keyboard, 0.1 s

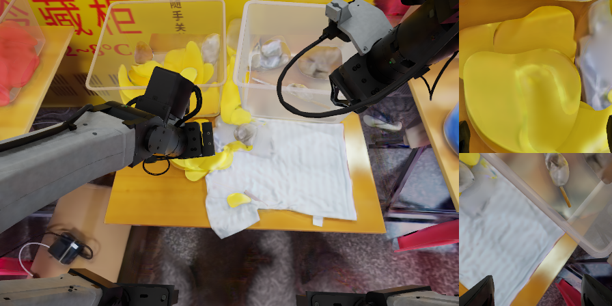R 192 324 281, -6 93 36, 81 -17 56, 64. L -105 498 273, 10 91 41, 99 -13 5, 97. Camera 551, -2 89 45, 100 2 0

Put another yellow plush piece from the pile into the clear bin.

-
